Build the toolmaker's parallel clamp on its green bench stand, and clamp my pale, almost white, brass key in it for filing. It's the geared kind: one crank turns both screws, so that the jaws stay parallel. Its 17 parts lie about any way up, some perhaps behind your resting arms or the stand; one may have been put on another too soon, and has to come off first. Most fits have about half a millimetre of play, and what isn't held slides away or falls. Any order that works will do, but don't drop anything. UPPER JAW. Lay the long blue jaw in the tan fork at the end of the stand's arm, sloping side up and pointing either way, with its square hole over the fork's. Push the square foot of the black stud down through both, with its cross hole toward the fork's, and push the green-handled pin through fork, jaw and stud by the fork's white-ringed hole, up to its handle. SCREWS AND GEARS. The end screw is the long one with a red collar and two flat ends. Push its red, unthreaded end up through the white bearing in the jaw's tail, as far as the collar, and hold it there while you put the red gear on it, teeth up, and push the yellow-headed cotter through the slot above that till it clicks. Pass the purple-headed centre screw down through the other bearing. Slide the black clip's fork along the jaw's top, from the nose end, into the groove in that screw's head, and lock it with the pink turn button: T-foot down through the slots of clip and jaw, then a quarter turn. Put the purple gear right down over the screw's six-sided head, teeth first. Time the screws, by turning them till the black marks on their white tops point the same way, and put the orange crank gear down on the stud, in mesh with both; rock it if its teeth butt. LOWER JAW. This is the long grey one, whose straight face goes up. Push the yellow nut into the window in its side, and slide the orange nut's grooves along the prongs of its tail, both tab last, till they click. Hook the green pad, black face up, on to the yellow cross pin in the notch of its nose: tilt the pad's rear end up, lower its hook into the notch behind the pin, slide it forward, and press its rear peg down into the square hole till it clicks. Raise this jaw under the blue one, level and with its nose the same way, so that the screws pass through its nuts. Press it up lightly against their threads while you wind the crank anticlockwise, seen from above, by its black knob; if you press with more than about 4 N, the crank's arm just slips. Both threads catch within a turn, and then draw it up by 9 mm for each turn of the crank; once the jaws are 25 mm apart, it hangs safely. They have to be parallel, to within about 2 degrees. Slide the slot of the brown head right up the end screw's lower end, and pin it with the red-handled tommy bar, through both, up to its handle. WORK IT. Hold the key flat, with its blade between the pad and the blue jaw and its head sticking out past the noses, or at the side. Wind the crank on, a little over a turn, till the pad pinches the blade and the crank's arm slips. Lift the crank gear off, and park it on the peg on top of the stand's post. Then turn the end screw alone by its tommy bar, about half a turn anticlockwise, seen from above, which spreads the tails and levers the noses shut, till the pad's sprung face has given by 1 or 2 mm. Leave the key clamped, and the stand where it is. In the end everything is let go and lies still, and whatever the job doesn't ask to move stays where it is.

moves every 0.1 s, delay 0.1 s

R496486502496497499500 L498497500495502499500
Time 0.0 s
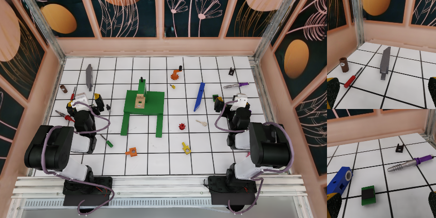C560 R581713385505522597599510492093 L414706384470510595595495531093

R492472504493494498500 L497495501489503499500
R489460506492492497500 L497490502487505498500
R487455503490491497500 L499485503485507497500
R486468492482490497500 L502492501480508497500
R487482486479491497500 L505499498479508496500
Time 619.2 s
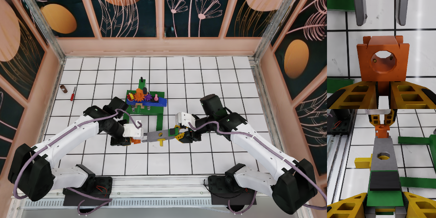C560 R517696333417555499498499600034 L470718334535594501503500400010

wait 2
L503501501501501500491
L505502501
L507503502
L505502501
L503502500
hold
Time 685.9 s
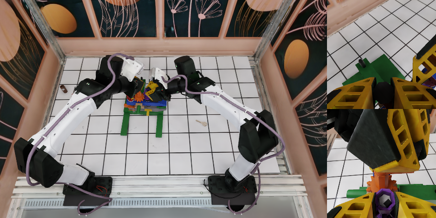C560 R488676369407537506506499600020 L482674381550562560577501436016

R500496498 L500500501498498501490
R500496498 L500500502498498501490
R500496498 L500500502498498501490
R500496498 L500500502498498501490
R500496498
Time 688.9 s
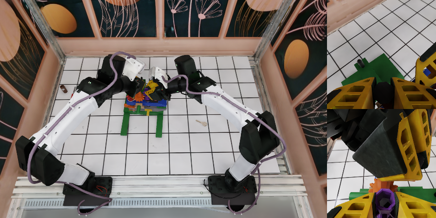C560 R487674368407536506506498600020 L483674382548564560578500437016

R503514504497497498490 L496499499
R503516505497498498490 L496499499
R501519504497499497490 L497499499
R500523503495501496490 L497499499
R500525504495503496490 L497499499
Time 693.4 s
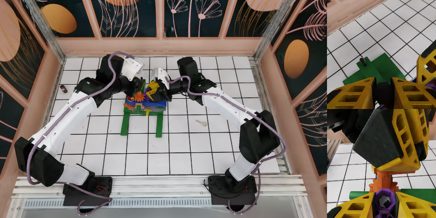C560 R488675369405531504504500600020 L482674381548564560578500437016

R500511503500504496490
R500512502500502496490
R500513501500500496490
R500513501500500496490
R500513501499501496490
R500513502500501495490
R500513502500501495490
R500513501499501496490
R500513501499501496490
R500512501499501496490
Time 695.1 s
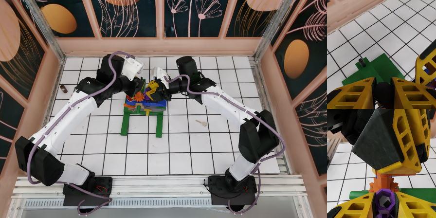C560 R488675369406534503504501600020 L482674382549564560578500437016

R502506499498502494490
R501500500500501496490
R501494499
R501494499
R501493500
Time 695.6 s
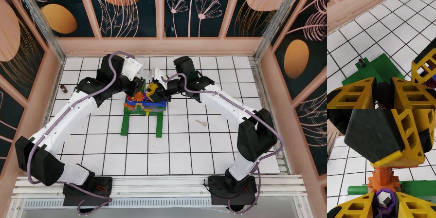C560 R488678369408540504506503600020 L482674382549564560578500437016

R501494500
R501494500
R501494500
R501494500
R501494500
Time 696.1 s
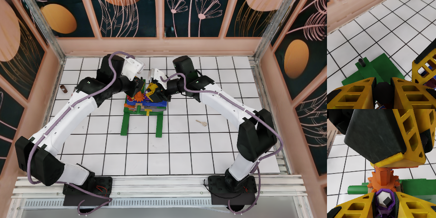C560 R488678369409541505506503600020 L482674382549564560578500437016

R500495500500500503490
R499496499500499504490
R499497500500499504490
R500498501500500505490
R500499501501500505490
R500500500501500505490
R500501500501499504490
R500501500501499504490
R500501500501499504490
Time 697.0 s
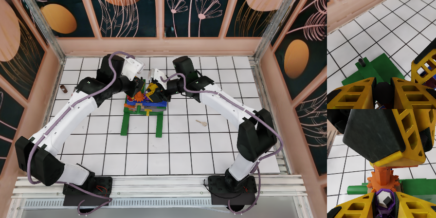C560 R488679369409541505507503600020 L482674382549564560578500437016

R500502500501499504490
R501503500501499504490
R501504500501499504490
R501505500501499504490
R501505500501499503490
R500504500501499503490
R501504500501500503490
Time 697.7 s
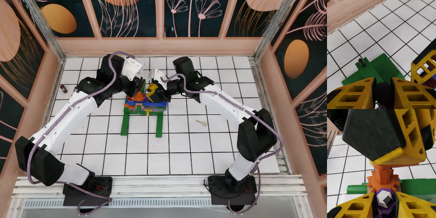C560 R488679369409541505507503600020 L482674382549564560578500437016

R500504500501500503490
R500504500501500503490
R500503500501499503490
R500501500501499503490
R500498500
R500497500
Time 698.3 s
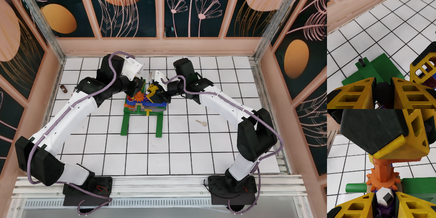C560 R488681369408540504506503600020 L482674382549564560578500437016

R500497500
R500497500
R500497500
R500497500
R500497500
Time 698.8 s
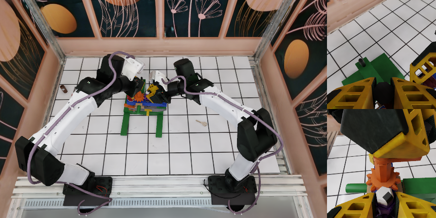C560 R488681369408539504506503600020 L482674382549564560578500437016

R500497500
R500497500
R500497500
R500497500
R500497500
R500497501
R500497500
R500498500
R500498500
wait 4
R500501501
R500503501
R500504501
R500505501
R500506500
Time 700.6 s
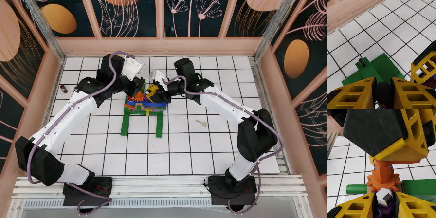C560 R488680369408538504506503600020 L482674382549564560578500437016

R500508500
R500509500
R500510500
R500510500
R500511500
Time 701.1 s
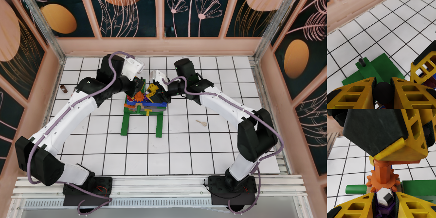C560 R488680369407537504505502600020 L482674382548564560578500437016

R501510500
R501510500
R500509500
R500509500
R500508500
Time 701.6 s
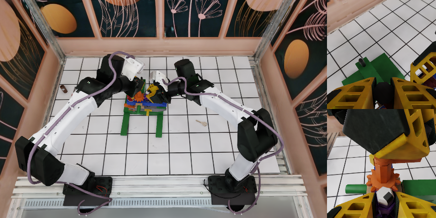C560 R488681369407537504505502600020 L482674382548564560578500437016

R500507501
R500507501
R500506501
R500506501
R500506501
R500505501
R500505501
R500505501
R500505501
R500505501
R500505500
R500504500
R500503500
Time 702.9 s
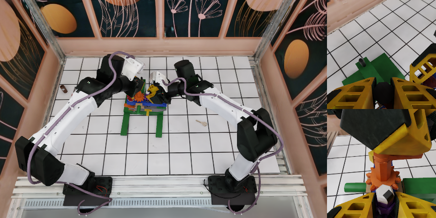C560 R488682369407537504505502600020 L482674382548564560578500437016

hold
hold
R501500500499500500515
R501498500498499500515
R500498500498499500513
R500497499
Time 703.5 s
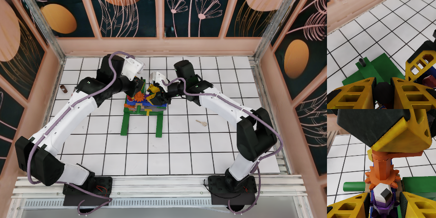C560 R488683369408538504506503600033 L482674382548564560578500437016

R500496499
R500496499
R500496499
R500496499
R500495499
R500495499
R500495499
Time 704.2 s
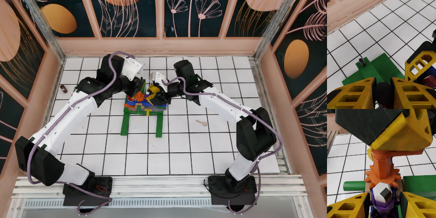C560 R488683369408539504506504600033 L482674382548564560578500437016

R500496499
R499495500
R499495499
R499495499
R499496499
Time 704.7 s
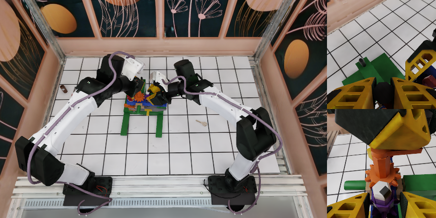C560 R488683369408539503505505600033 L482674382548564560578500437016

R499496500
R499497500
R499497500
R499498500
R499498500
R499498500
R499498500
R499498500
R500498501
R500498501
R500498501
R508495500
R514492500
R519490499
R520489497
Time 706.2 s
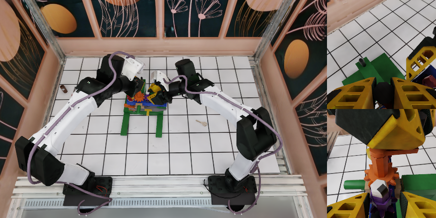C560 R490682370407538503505505600033 L482674382548564560578500437016

R519489493
R517491492
R515494491
R514495491
R514496491
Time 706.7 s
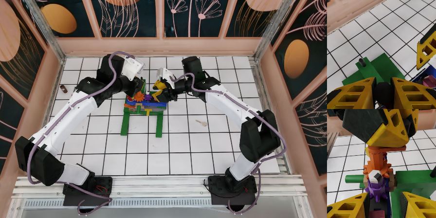C560 R495679371407536504506503600033 L482674382548564560578500437016

R514495491
R511494491
R509495491
R507496491
R506496492
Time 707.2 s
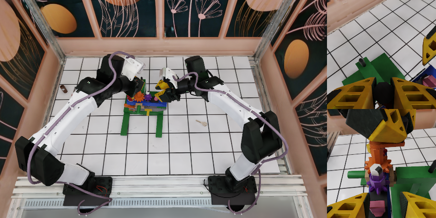C560 R497679370407537504505503600033 L482674382548564560578500437016

R506496492
R506496493
R505496494
R503499496
R501502498
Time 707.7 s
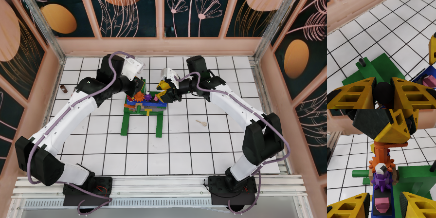C560 R498677369407537503505504600033 L482674382548564560578500437016

R500502499
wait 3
L503500500
L506500501
L510500501
L513500501
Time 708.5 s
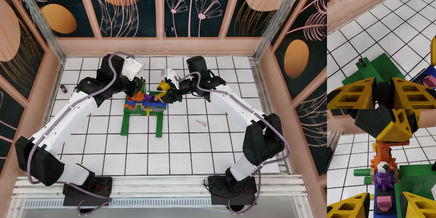C560 R498677368407538503505505600033 L482674381548564560578500437016

L512500501
L513501500
L513502500
L512503500
L512503499
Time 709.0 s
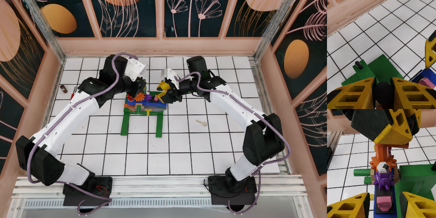C560 R498677368407538503505505600033 L485673381548564560577502436016

L510503498
L509503499
L507503500
L504503501
L503503502
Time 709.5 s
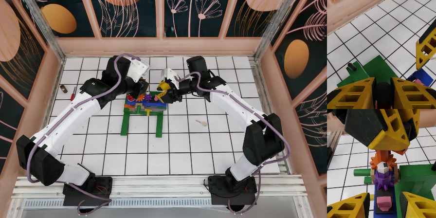C560 R498677368407538503505505600033 L487673379549563559576501436016

L503503502
L503503502
L502503502
L501503503
L501502503
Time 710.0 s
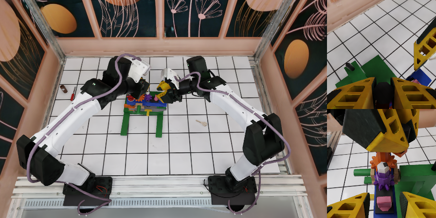C560 R498677368407538503505505600033 L488673379549564559577500436015

L501501503
L500500502
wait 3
L498500503
L496500505
L495500505
L495500505
L496500504
L496500504
L497500504
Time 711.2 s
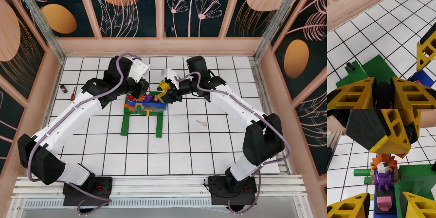C560 R498677368407538503505505600033 L488674380548564560578500437015

L497500504
L498500503
hold
hold
hold
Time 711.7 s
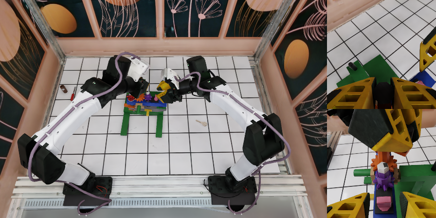C560 R498677368407538503505504600033 L487674380549564559578500437015

hold
hold
L499500501
L498500501
L497500502
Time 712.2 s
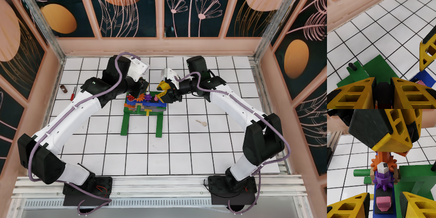C560 R498677368407538503505504600033 L487674380549564559577500436015

L497500501
L498500501
hold
hold
hold
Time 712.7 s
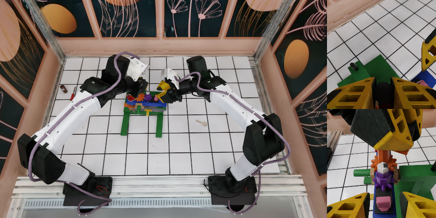C560 R498677368407538503505504600033 L486674381549564559577500436015

L501500499500500500522
L503499499500501500522
L503499499500501500517
L502498498
L502495497
L502495497
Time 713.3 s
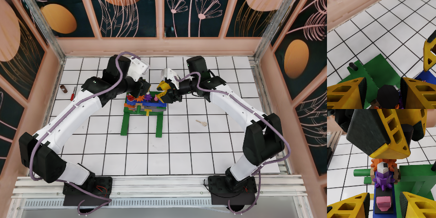C560 R498677368407538503505504600033 L487675381549565559577500436036

L502495497
L502495497
L502495497
L502495497
L501495498
L500496498
L500496498
L499497498
L500497498
L500498498
L499498498
L499498498
L499498498
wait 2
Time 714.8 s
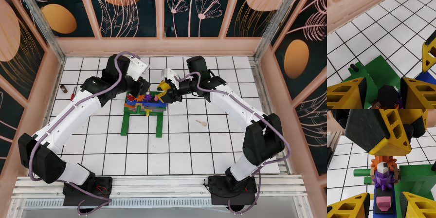C560 R498677368407538503505504600033 L486674381549564559577500436036

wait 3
L500502499
hold
hold
L486489487499498500500
L472476474499496500500
L459481475497490500500
L451492483495483500500
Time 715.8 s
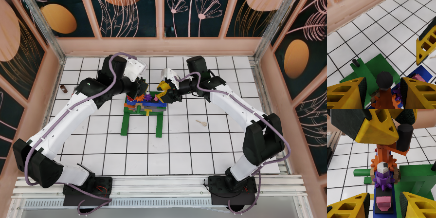C560 R498677368407538503505504600033 L483669377549563560577500437036

L460509494493483501500
L462527505490481503500
L461538512489479504500
L463538512489480504500
L461537514490478504500
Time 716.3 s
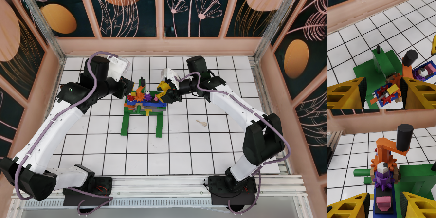C560 R498677368407538503505504600033 L470666376540563567587497452036

L460536517491477504500
L462536516492479504500
L460538519491478504500
L460539521491478504500
L463537521492479503500
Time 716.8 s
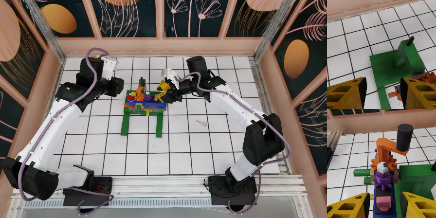C560 R498677368407538503505504600033 L457672380524568570596495472036

L461539521492478503500
L460537522493477503500
L463533522494479503500
L461534522494478503500
L458535521494478502500
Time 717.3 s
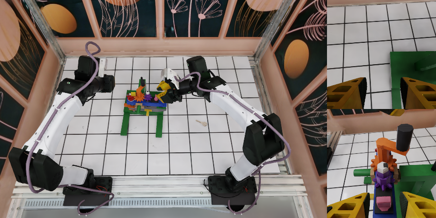C560 R498677368407538503505504600033 L445680387507573568600495495036

L460532519495479502500
L458532519494478502500
L458533519494477502500
L460530517495479502500
L458527518496478502500
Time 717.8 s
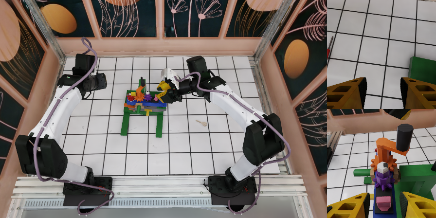C560 R498677368407538503505504600033 L431689393492578563598495518036

L456522519497478502500
L459520519497479502500
L457522519497478502500
L456523518497477502500
L458522516497479502500
